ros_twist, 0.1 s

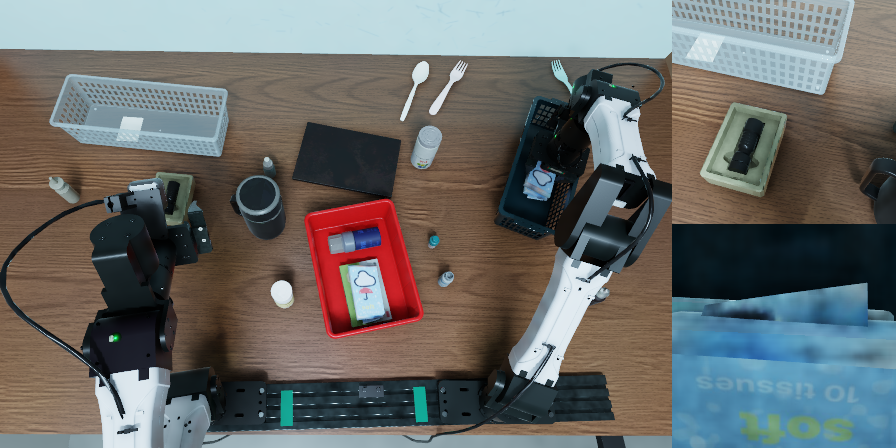R 448 -403 27, -1 1 -100, -41 -91 -1, 52. L 269 292 240, 84 14 -53, 16 -99 -2, 92. Camera 4 45 891, 36 -2 -93, -1 -100 2

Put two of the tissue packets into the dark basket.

right_twist: {linear: {x: 0.000, y: 0.014, z: -0.005}, angular: {x: 0.00, y: 0.02, z: 0.03}}
right_gripper: {position: 0.038}
left_twist: {linear: {x: 0.000, y: 0.000, z: 0.000}, angular: {x: 0.00, y: 0.00, z: 0.00}}
left_gripper: {position: 0.092}
